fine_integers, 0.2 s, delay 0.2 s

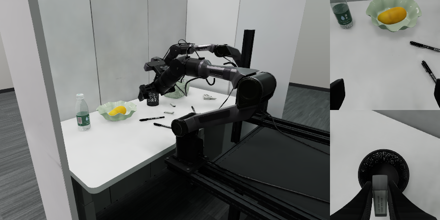R 534 -75 165, 50 24 -83, 43 -90 0, 15. L 197 282 224, 77 -9 -63, -12 -99 0, 99. Camera -427 862 490, 64 -68 -36, -73 -69 0
53381,-7477,16494,-28207,-6352,-8582,1507,19673,28233,22375,27902,-1615,13191,9856

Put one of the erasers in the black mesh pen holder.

54395,-7620,18494,-27840,-5972,-9439,0,19672,28232,22371,27903,-1617,13188,9909
